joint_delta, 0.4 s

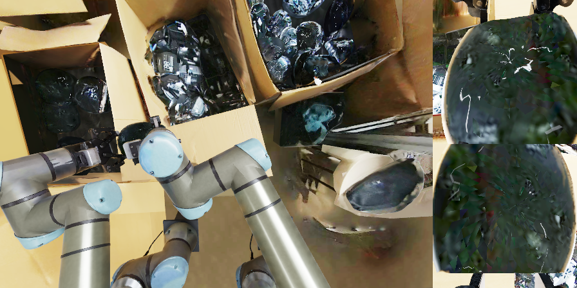R joints 116 -71 97 -127 -76 106, 487 236 498, 5 30 -95, 98 18 11, 45. L joints 106 -84 116 -124 -120 276, 464 352 497, 15 -48 -86, -98 -19 -7, 61. Camera 530 49 1089, -13 -1 -99, -3 -100 1

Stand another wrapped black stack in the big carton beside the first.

R522527462504503508499 L530519478515494520499
